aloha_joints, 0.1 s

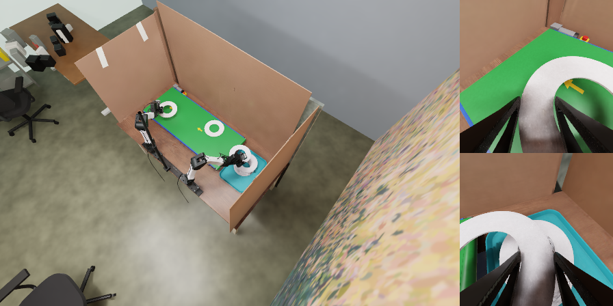R joints -30 110 69 3 -7 -4, 464 -501 133, 74 -32 -59, -40 -92 0, 49. L joints 37 95 48 10 -2 -1, 353 527 128, 62 51 -60, 63 -77 0, 51. Camera -278 -984 2001, 34 30 -89, 66 -75 0
[0.653, 1.657, 0.838, 0.176, -0.040, -0.023, 0.55, -0.530, 1.918, 1.196, 0.047, -0.123, -0.077, 0.53]

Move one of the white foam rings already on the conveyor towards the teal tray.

[0.650, 1.623, 0.779, 0.177, -0.027, -0.016, 0.50, -0.466, 1.843, 1.065, 0.072, -0.144, -0.089, 0.48]
